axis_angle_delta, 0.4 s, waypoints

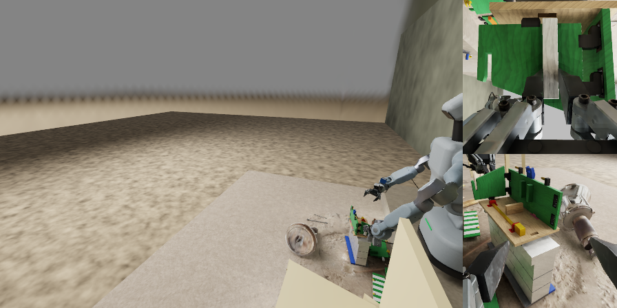R 382 -228 331, 45 86 -23, 89 -43 13, 79. L 408 187 287, 14 -85 -50, 99 17 -1, 14. Camera 602 1836 1219, 44 -86 -28, -89 -45 0

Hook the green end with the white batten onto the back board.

right position: 0.0 0.0 0.0; rotation: -0.95 -0.19 -0.26 0.1; gripper: 8.0
left position: 0.9 0.2 0.0; rotation: -0.03 0.88 -0.47 0.6; gripper: 0.0
